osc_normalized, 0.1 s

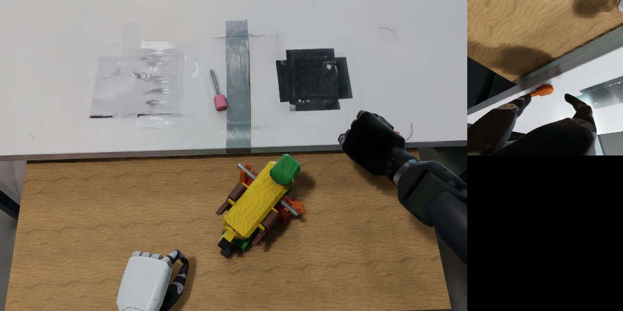R 549 -245 55, 50 -26 -82, 51 86 4, 48, tips 0 96 172, 1 161 187, -13 98 116, -31 103 119, -51 105 116. L 330 74 -9, 49 -71 -51, 77 7 64, 0, tips 37 100 170, 37 123 179, 37 94 119, 53 96 115, 70 102 112. Camera 126 -17 905, 42 2 -91, 4 -100 0

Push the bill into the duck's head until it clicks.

[0.030, -0.020, -0.007, -0.025, -0.023, 0.010, -0.24, 0.000, 0.000, 0.000, 0.000, 0.000, 0.000, 0.000, 0.000, 0.000, 0.000, 0.000, 0.000, 0.000, 0.000, 0.000, 0.000, 0.000, 0.000, 0.000, 0.000, 0.000, 1.00, 0.000, 0.000, 0.000, 0.000, 0.000, 0.000, 0.000, 0.000, 0.000, 0.000, 0.000, 0.000, 0.000, 0.000, 0.000]
